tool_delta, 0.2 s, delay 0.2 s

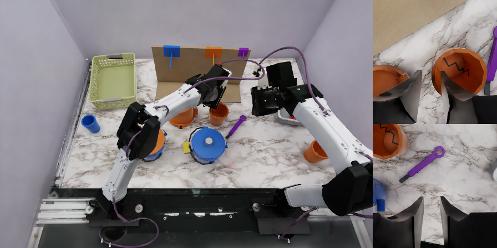R 266 663 433, -14 83 54, 97 0 25, 24. L 110 744 528, 32 78 55, 86 1 -51, 29. Camera 852, 0 87 49, 100 0 0

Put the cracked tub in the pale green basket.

R500500500500500500501 L485503518500500500499
